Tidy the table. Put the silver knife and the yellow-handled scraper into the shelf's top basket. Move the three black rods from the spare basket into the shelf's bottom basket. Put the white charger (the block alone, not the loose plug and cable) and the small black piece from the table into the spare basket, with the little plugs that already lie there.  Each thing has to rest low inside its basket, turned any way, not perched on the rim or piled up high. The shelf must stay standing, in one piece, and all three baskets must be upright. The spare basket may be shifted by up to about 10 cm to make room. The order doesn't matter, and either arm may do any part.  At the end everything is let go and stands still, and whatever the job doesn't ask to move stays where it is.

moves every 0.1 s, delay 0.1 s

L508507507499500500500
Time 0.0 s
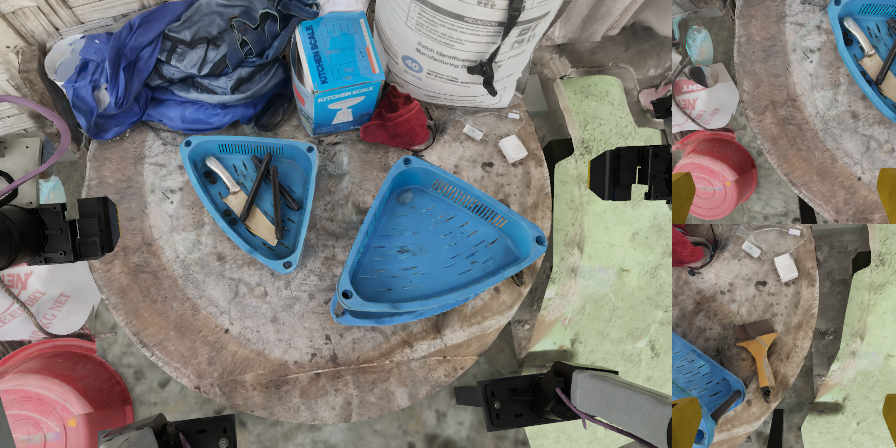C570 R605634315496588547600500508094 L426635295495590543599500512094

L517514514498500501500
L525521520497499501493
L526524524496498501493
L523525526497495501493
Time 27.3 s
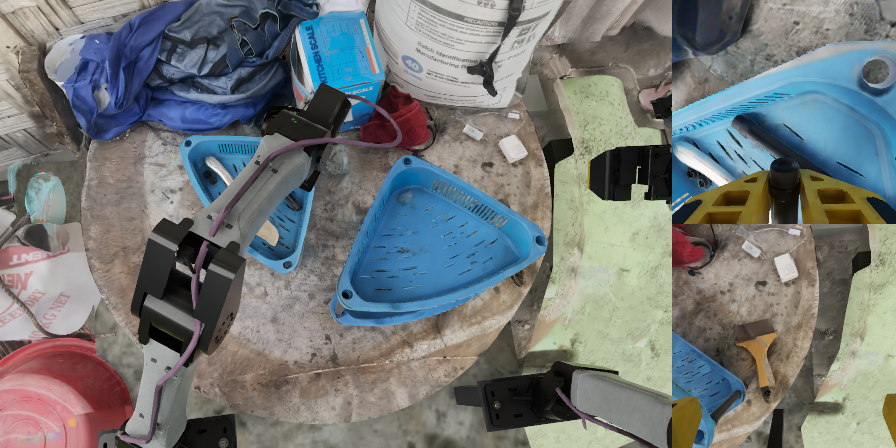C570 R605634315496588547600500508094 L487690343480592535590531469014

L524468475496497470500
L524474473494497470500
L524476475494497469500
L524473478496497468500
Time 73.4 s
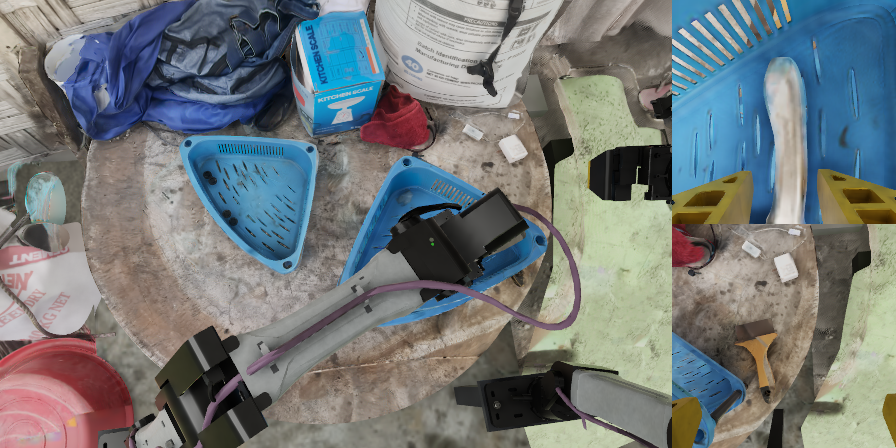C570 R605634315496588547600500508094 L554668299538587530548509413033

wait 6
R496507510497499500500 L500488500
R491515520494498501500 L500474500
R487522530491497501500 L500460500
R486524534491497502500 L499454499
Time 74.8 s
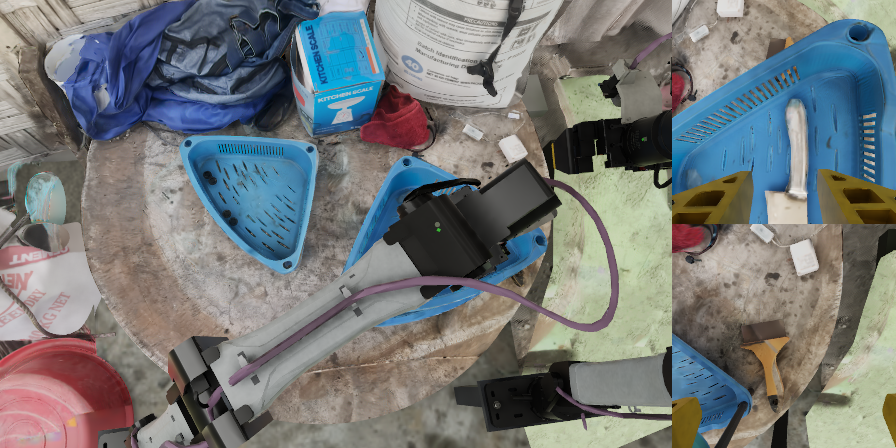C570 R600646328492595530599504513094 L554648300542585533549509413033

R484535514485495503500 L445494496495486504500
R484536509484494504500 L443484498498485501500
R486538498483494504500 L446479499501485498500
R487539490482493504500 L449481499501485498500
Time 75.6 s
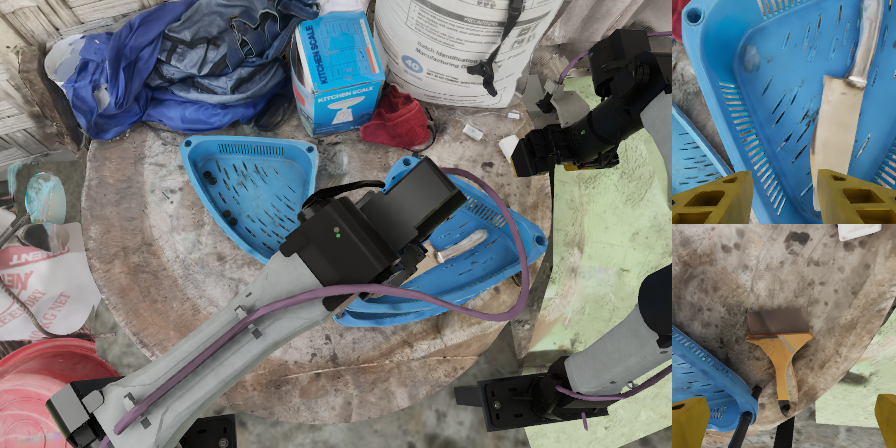C570 R595671330486599497597514520081 L522646297528589535569506428033

R495534462483493504482 L453487501501485497500
R497531462485493504487 L453487500501485498500
R499527461487494504480 L452488499501485499500
R500524461488495504486 L451490498500485499500
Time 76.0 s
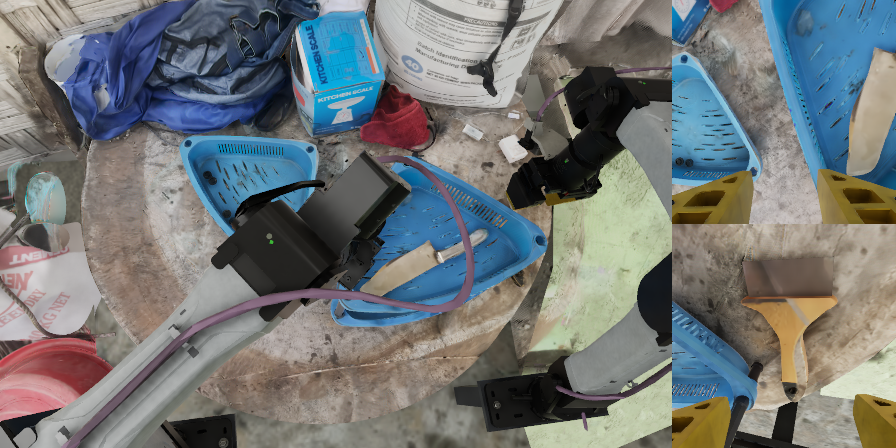C570 R594682319485597480595520522058 L509644298526588540579505439033

R499512472493496504492 L449492497499485500500
R499502485497498503500 L448493496498485500500
R499495494 L449493494498486500500
R498495495 L450494493498486500500
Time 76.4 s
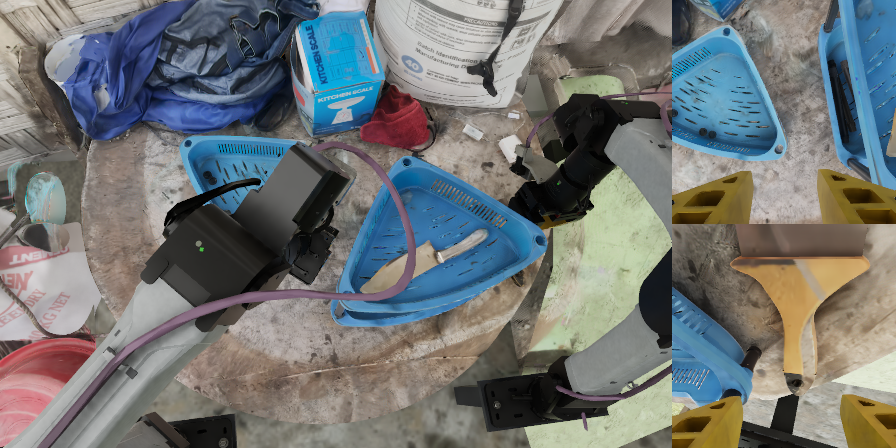C570 R594687313484595474595523523050 L496641299521588543586504449033

R498495493 L451495492497487500500
R498495493 L452495491497487500500
R499496493 L453496491497488500500
R499497493 L454496490496489500500
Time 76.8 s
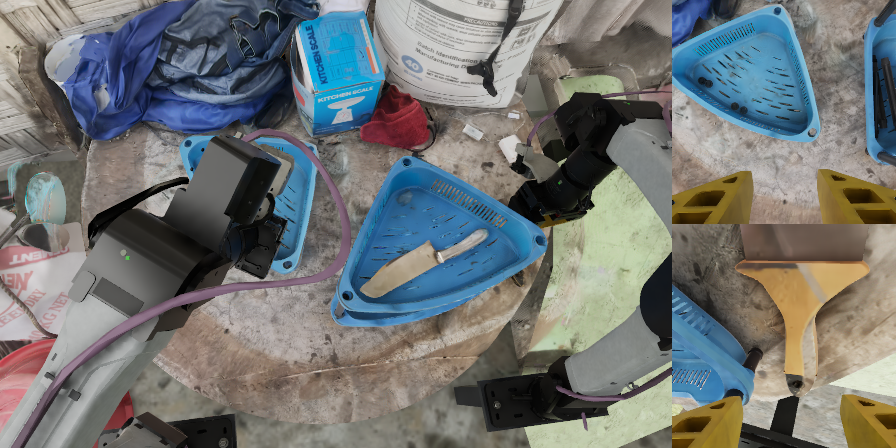C570 R594686314483595475594523524050 L480640299515588546593503464033

R500499493 L454496489496489500500
R500499494 L455496489496490500500
R500500496 L456496489497491500500
L457496488497491500500
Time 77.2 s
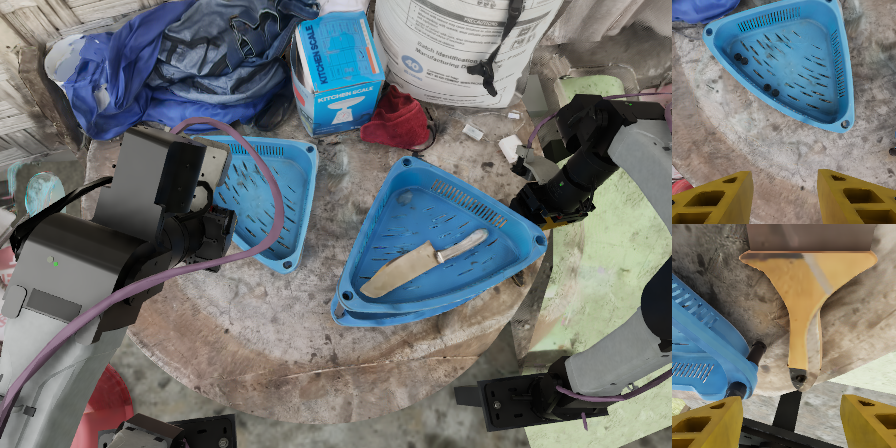C570 R594685312482595474594524524050 L465638299508588546598502479033

L457496488497491500500
L458496489497492500500
L459495489497492499500
L460493490497492499500
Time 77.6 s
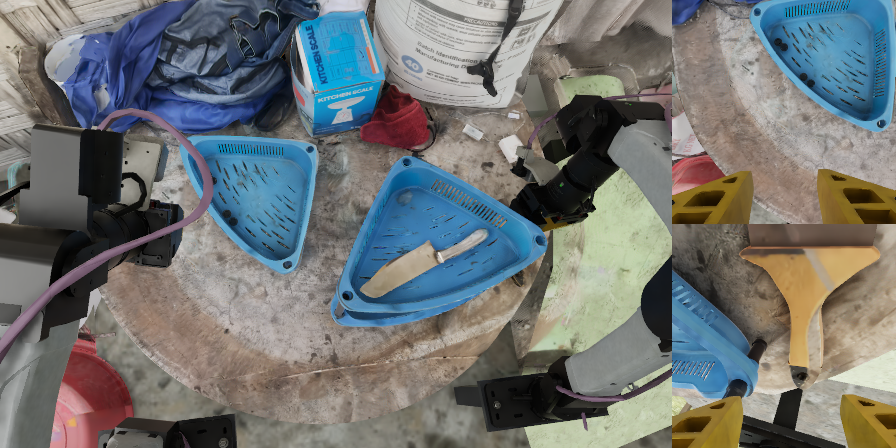C570 R594685312482595473594525524050 L449638298502589545600501493033

L475492491499496499500
L479491493499497499500
L481493494499498499500
L478493495499497499500
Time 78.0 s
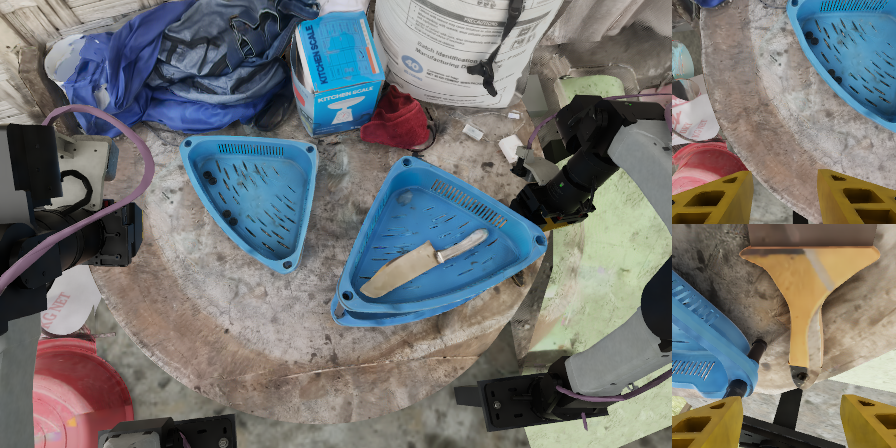C570 R594685312482595473594525524050 L439637296498590544600501502033

L484494496
L489495496498499499500
L491495496498499499500
L490495496
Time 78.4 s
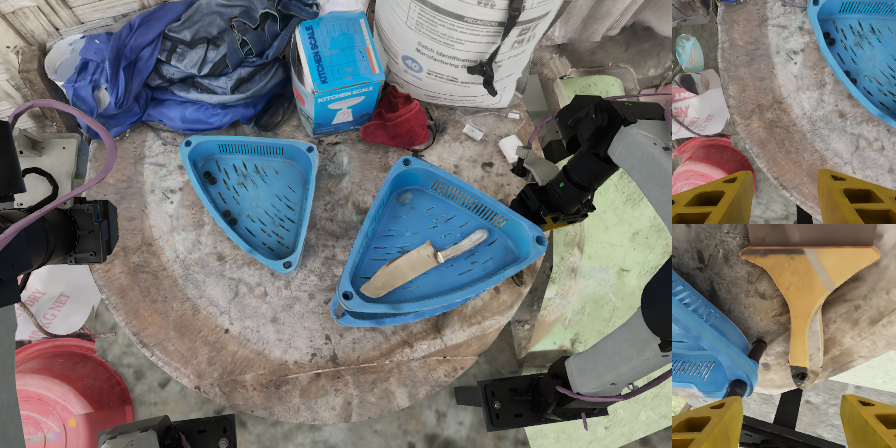C570 R594685312482595473594525524050 L433636296496590543600501507033

L491495496499499499500
L492495496499499499500
L493495496
L493495497499499499500
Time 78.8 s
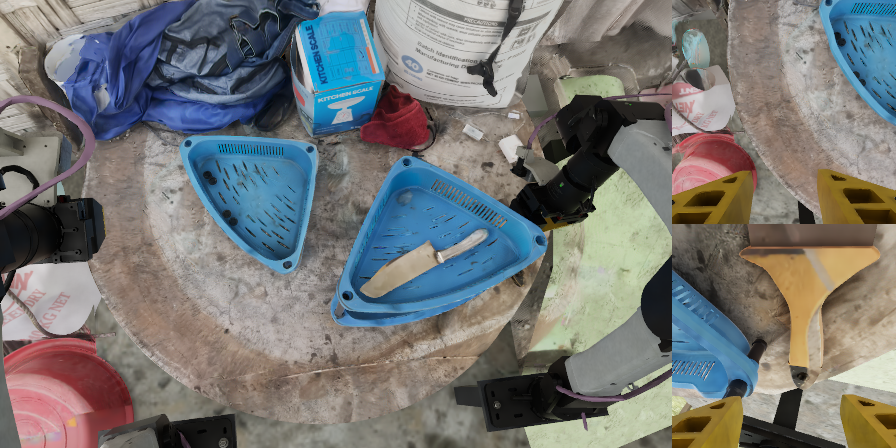C570 R594685312482595473594525524050 L429635296495590543600501510033

L494495497
L497495497
L499496497
L501496496
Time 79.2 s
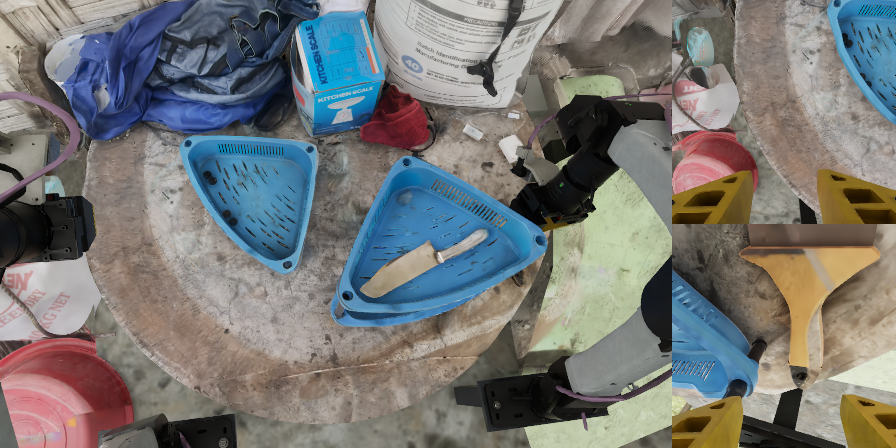C570 R594685312482595473594525524050 L427635296495590542599501512033

L501496497
L501496497
L501496497
L501497497
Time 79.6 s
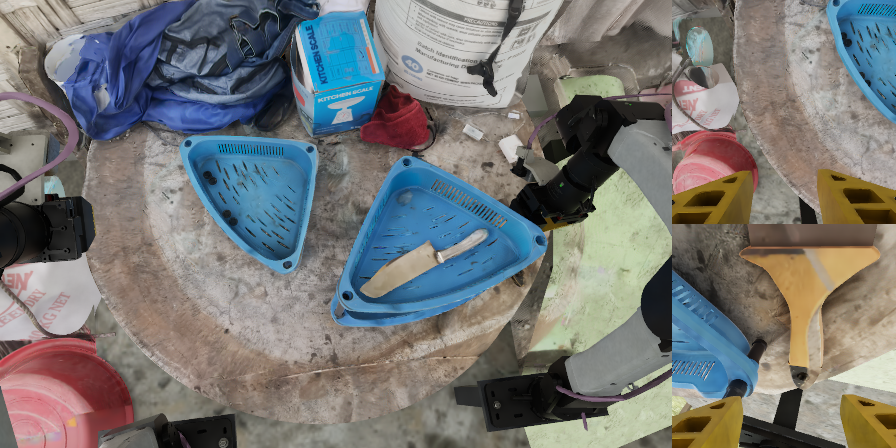C570 R594685312482595473594525524050 L427635295495590542599500511033

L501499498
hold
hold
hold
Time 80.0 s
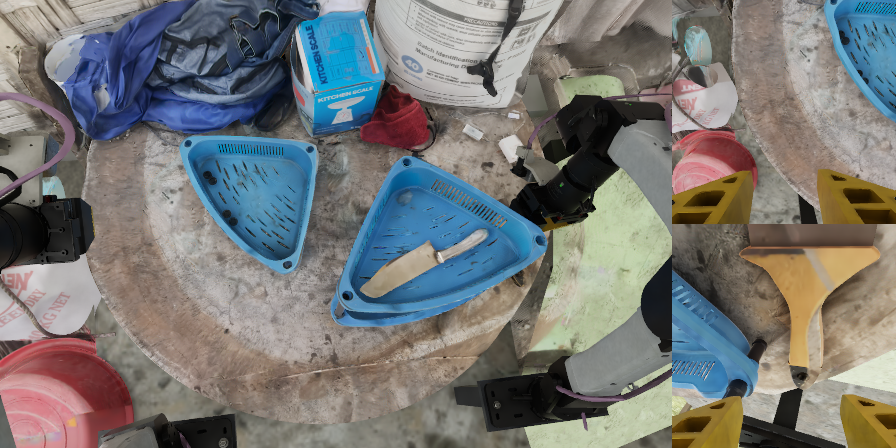C570 R594685312482595473594525524050 L427634295496591542599500510033

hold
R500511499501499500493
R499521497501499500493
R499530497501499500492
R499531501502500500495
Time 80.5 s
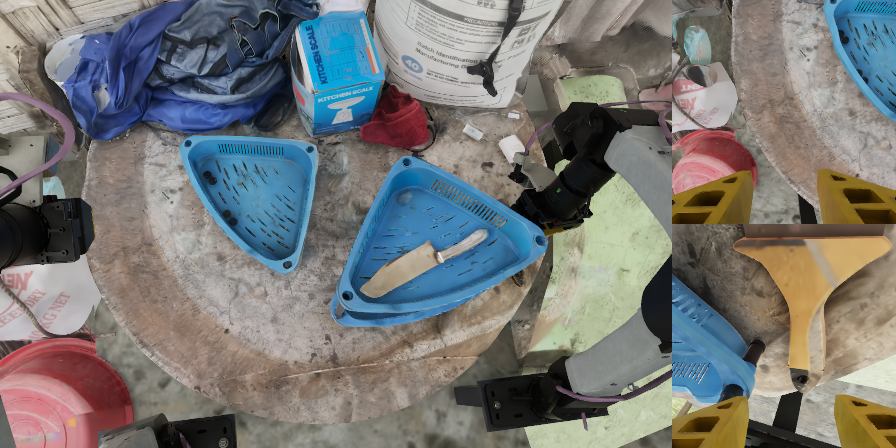C570 R594689310482594471594525523043 L427634295496591542599500510033

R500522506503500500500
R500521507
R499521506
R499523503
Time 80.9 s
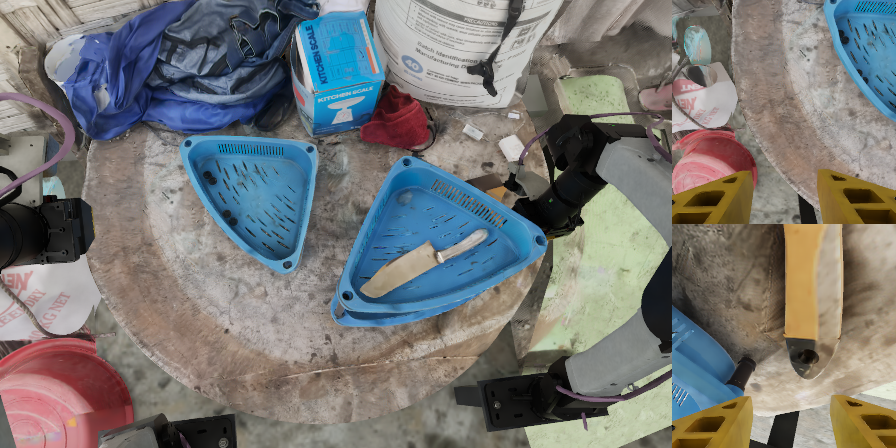C570 R594695309482595474594524524040 L427634295496591542599500510033

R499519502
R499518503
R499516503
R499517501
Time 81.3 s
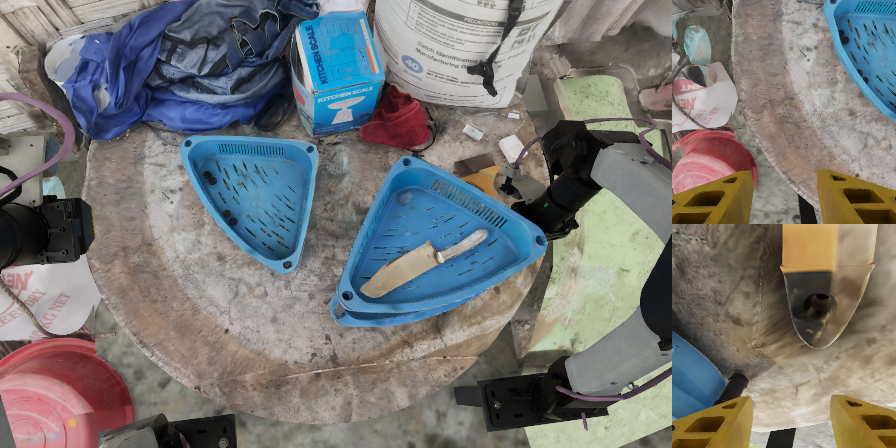C570 R594699310482595475594524524040 L427634295496591542599500510033

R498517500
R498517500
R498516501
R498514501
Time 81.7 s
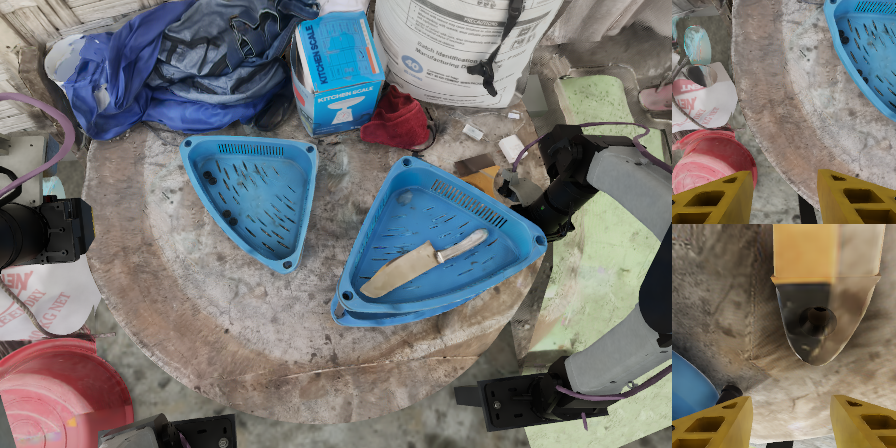C570 R594702309482595475594524524040 L427634295496591542599500510033

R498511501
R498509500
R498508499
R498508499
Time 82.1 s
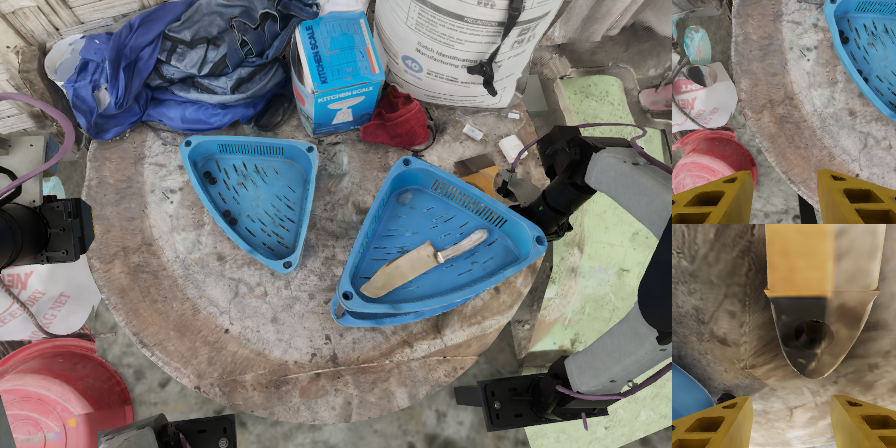C570 R594703310482595476594524524040 L427634295496591542599500510033

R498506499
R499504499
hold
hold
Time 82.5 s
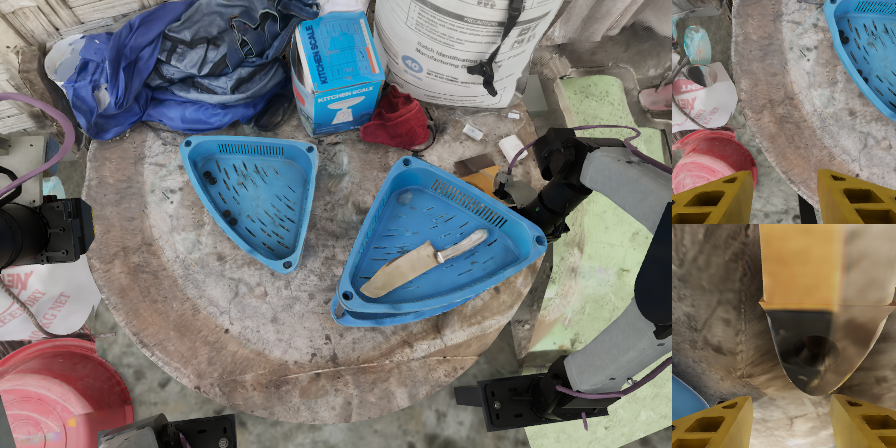C570 R593704310482595474594524524040 L427634295496591542599500510033

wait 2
R500488504
R501475509501500500500
R499471521508499498500
R496472531515499497500
R494479534521499495508
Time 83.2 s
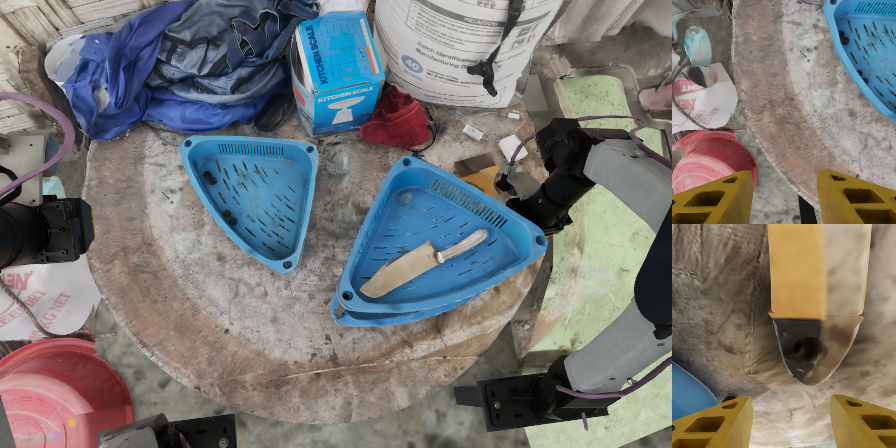C570 R593701313482596476594523525040 L427634295496591542599500510033

R493484540526499493508
R494488547530499493509
R494494547530500493505
R498495537523501494500
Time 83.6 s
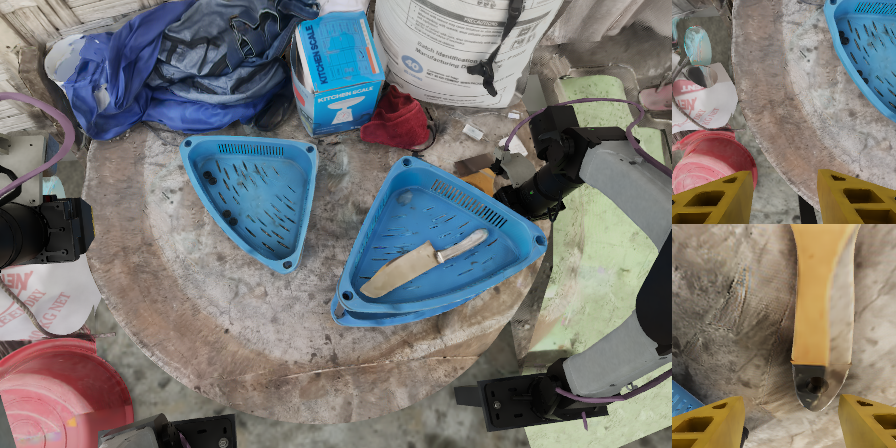C570 R589699322487599495594514532050 L427634295496591542599500510033

R500498534520501495500
R501499532517501496500
R500502529515501497500
R500500525513501497500
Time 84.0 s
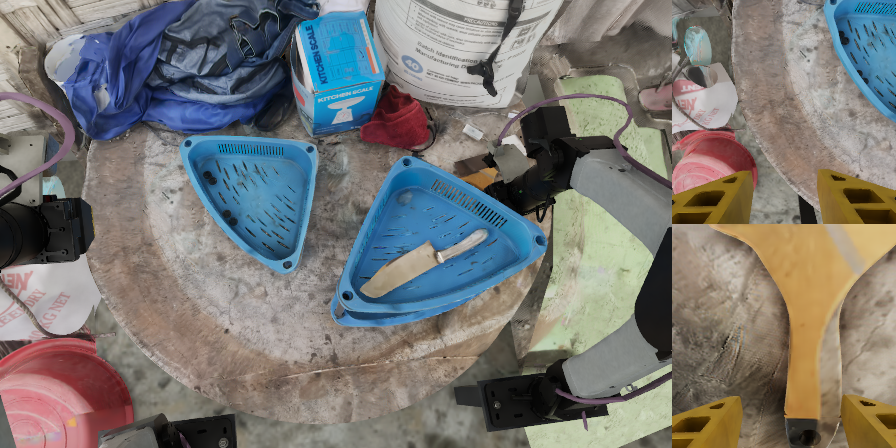C570 R588701328490599509594506533051 L427634295496591542599500510033

R500502520510501498500
R501504516507501498500
R502506513505501498500
R502507512504501498500
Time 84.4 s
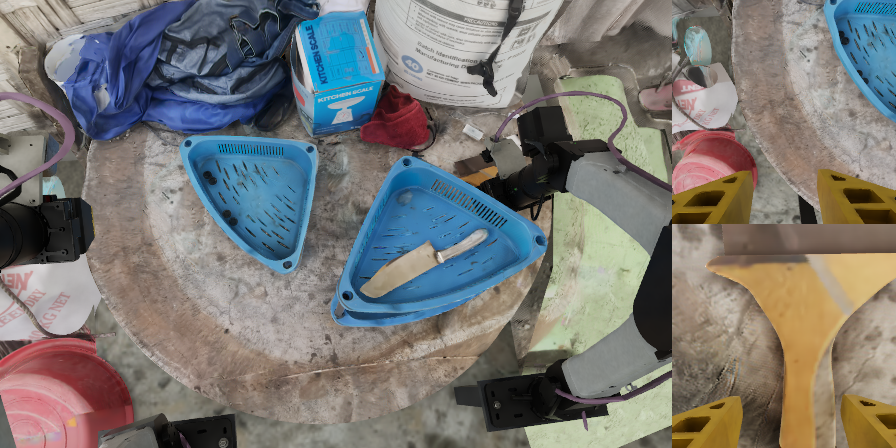C570 R587703332491598515594504533051 L427634295496591542599500510033

R501507511504501498500
R501507511504501498500
R501504510504501498500
R502501509504501499500
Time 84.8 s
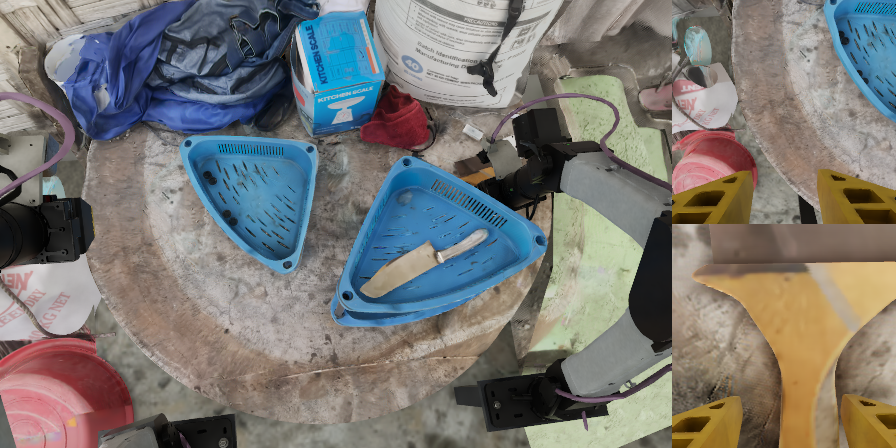C570 R587706333491598515594503533051 L427634295496591542599500510033

R502499509504501499500
R502498508504501499500
R503498508503501499500
R503498507503501498500
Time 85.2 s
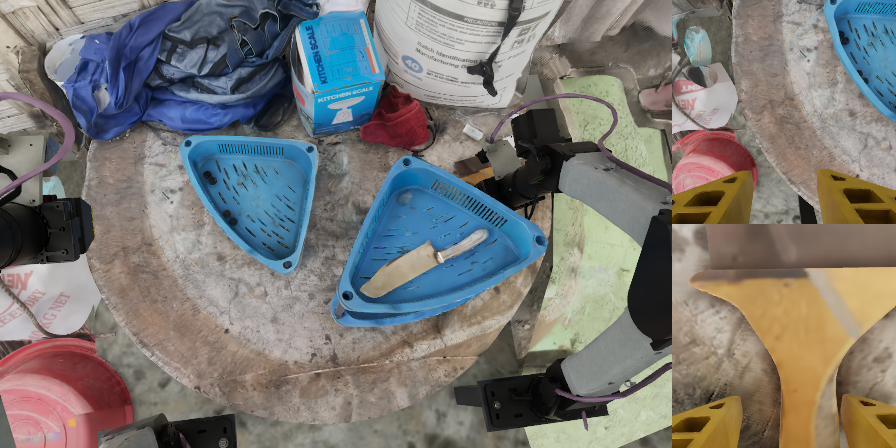C570 R587706333491598516594503533051 L427634295496591542599500510033

R503499506503500499500
R502498505
R501499503
R502499501
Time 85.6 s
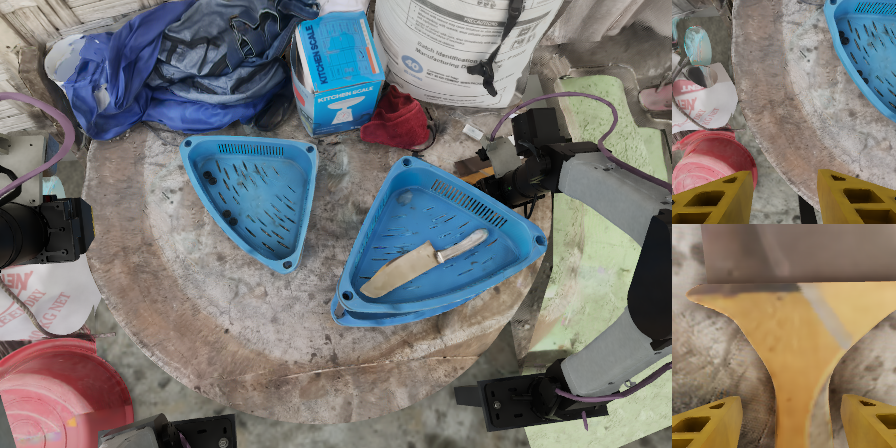C570 R587706335492598518594502533051 L427634295496591542599500510033

hold
hold
hold
R500500500500500500460
R500500500500500500460
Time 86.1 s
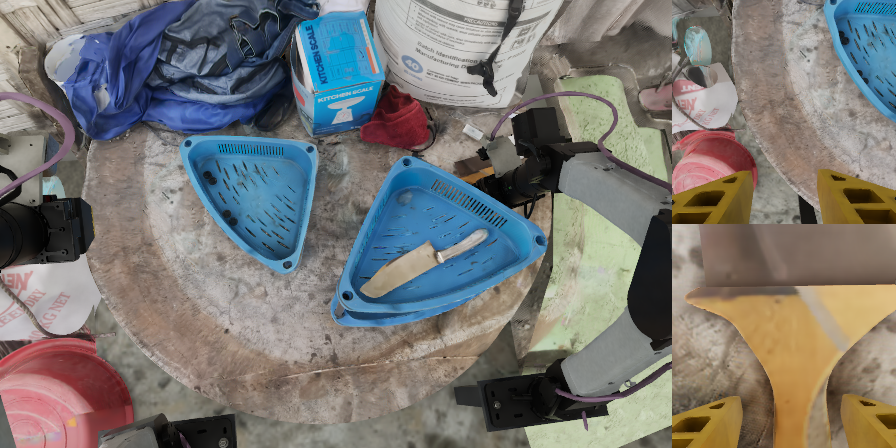C570 R587706335492598519594501533043 L427634295496591542599500510033

R499500499500500500466
R499500499500500500473
R499500499500500500473
R500500499499500500473
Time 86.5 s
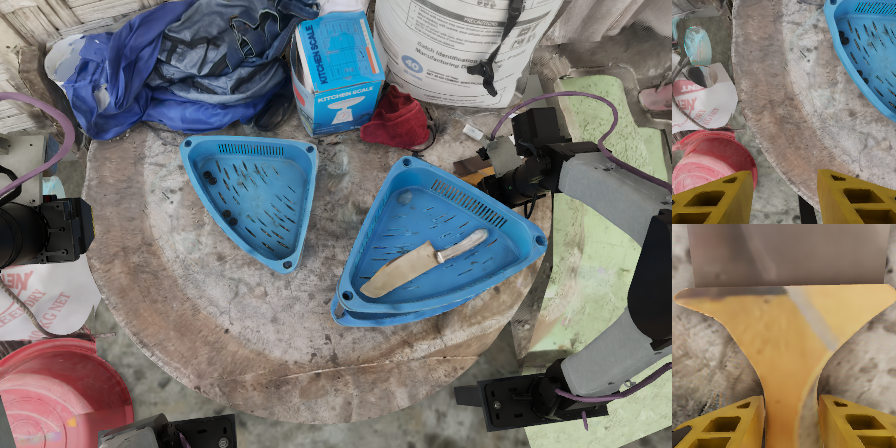C570 R588706335493598519594501533028 L427634295496591542599500510033

R500486499
R500473499
R499459500
R499447502
R499440505504500501490
R500440502504500501490
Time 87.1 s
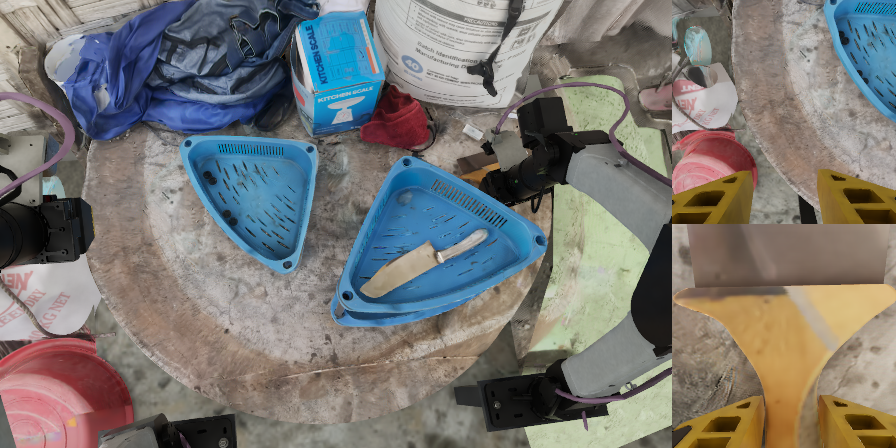C570 R588698335493598517594501533028 L427634295496591542599500510033

R500443499
R500445497503500500490
R499444497503500501490
R500444496504500501490
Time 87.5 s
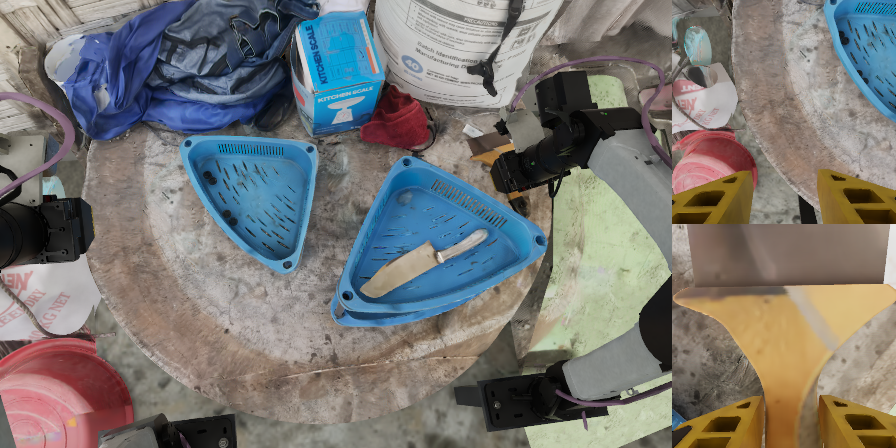C570 R587683336493598520594501533028 L427634295496591542599500510033

R500442496505500501490
R500443496505500501490
R499443495505500501490
R499443495505501501490
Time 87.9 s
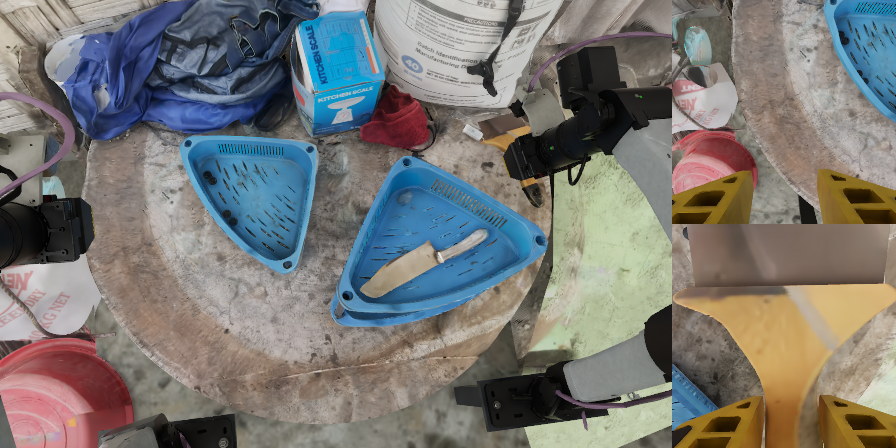C570 R587667336492597524594500533028 L427634295496591542599500510033

R496444491505502502490
R494444488505504502490
R488447483504507503490
R482450479503509504490
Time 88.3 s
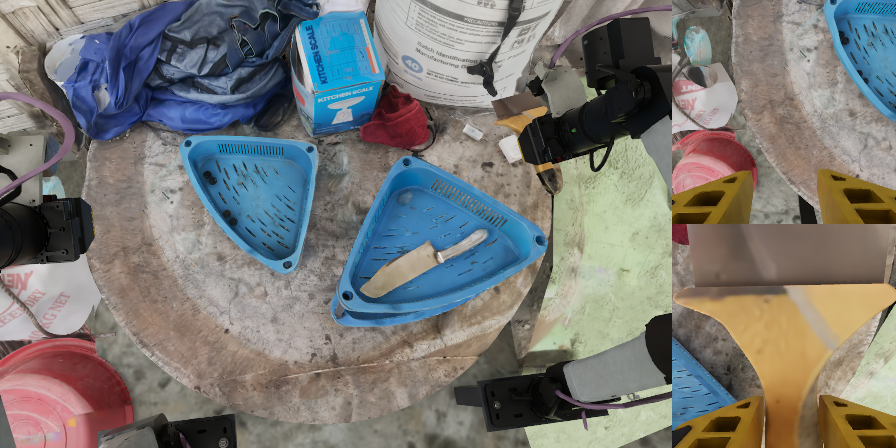C570 R587655336491596528595500531028 L427634295496591542599500510033

R475460474502513505490
R472467470501516506490
R470477468500520507490
R470483469501522507490
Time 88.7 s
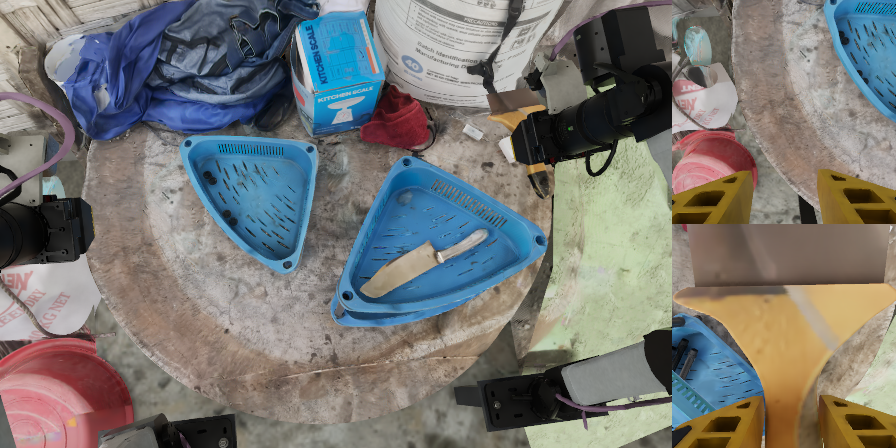C570 R578646329490595528597504523028 L427634295496591542599500510033

R470487470501524507490
R471493470500524507490
R472495472500525506490
R472496473500526506490
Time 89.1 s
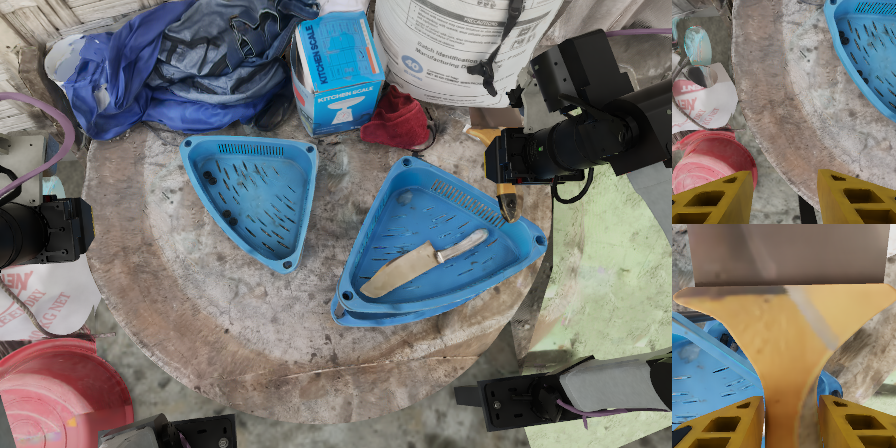C570 R566645319489595528599510506028 L427634295496591542599500510033

R472495473501526506490
R473495473501526506490
R474494473501527505490
R475494474501527505490
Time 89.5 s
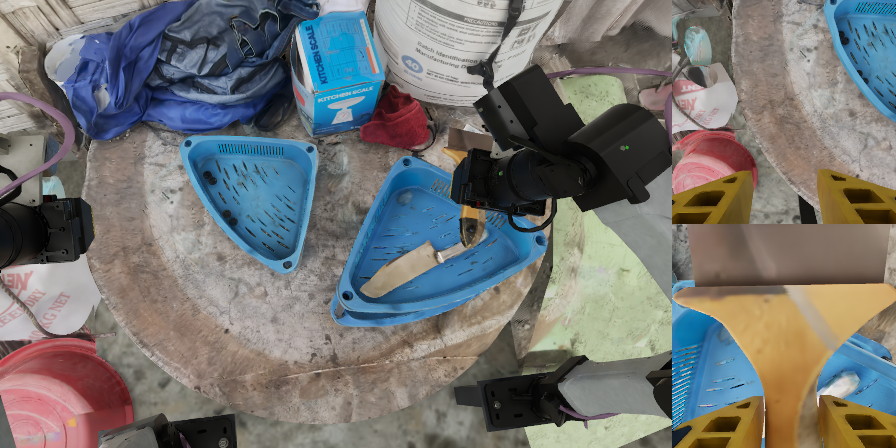C570 R554646310490596527598514487028 L427634295496591542599500510033

R486494483502521503490
R487495487502520503490
R488495489502519502490
R486495488502518501490
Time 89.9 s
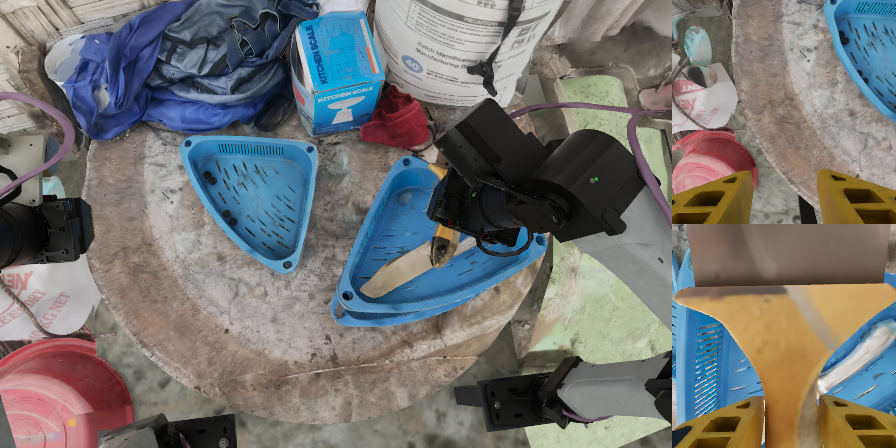C570 R547646302492596528593517468028 L427634295496591542599500510033

R489495492502513501490
R492493495503512501490
R494493497503511501490
R493492496503510501490
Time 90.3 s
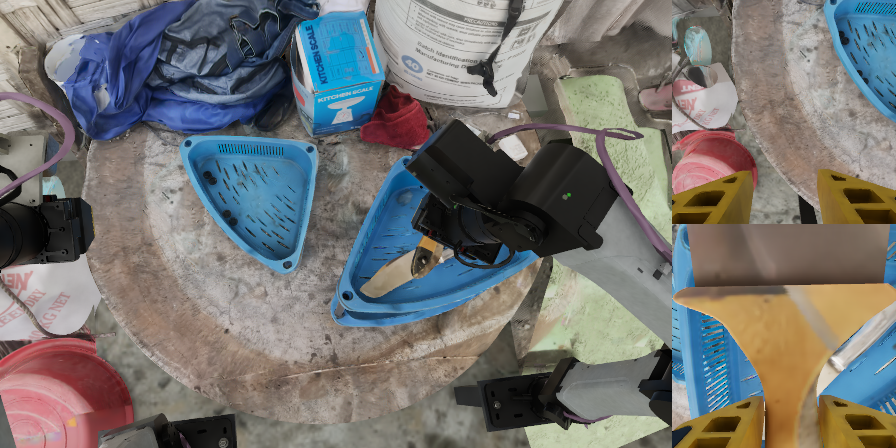C570 R542647299494596527590517459028 L427634295496591542599500510033

R493493496503508501490
R495493497503508500490
R495493497503507500490
R495493498503507500490
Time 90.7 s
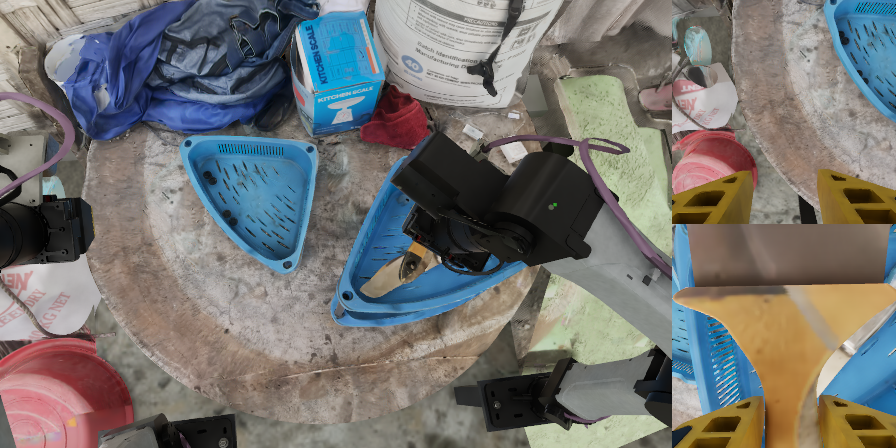C570 R539647297494596527587518454028 L427634295496591542599500510033

R495493498503506500490
R498493500503505500490
R500492501504504500490
R502492502504503500490
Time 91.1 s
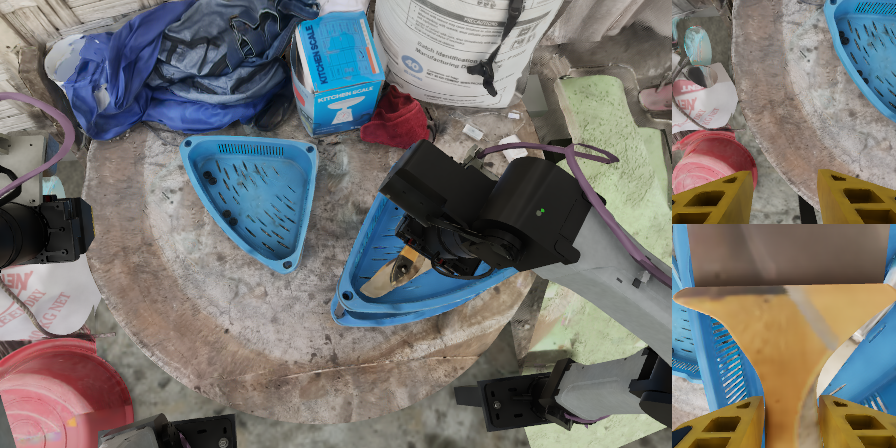C570 R537647295495596527585519450028 L427634295496591542599500510033

R502492502504502499490
R502493502504501499490
R502492502503501499490
R502493502
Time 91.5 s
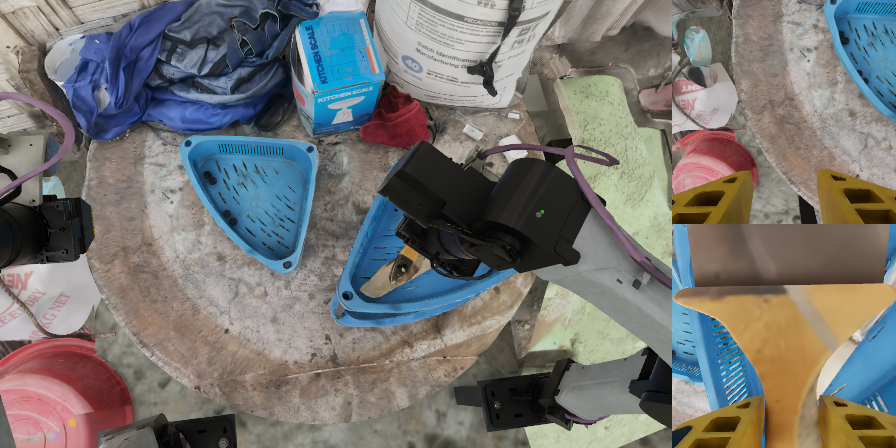C570 R537647295495596528584519449028 L427634295496591542599500510033

R501495502
hold
hold
hold
